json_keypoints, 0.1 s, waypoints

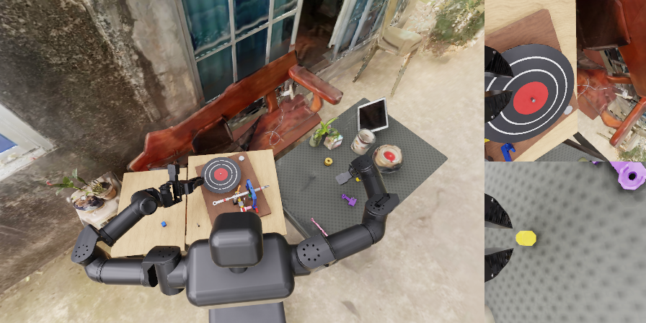R 439 -707 60, 14 -45 -88, 95 30 0, 22. L 452 170 164, 56 -55 -63, -37 -84 40, 16. Camera -93 -20 1300, 49 -3 -87, -9 -100 -2
{"right": {"points": [422.3, -653.6, 166.5, 418.8, -713.5, 60.5, 458.8, -701.0, 60.4]}, "left": {"points": [384.6, 235.4, 238.7, 444.9, 154.9, 170.8, 458.1, 184.9, 156.4]}}

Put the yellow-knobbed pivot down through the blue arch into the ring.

{"right": {"points": [422.4, -653.5, 166.4, 418.8, -713.1, 60.3, 458.8, -700.8, 60.2]}, "left": {"points": [362.5, 339.2, 205.7, 411.0, 271.3, 117.6, 426.6, 301.5, 109.9]}}
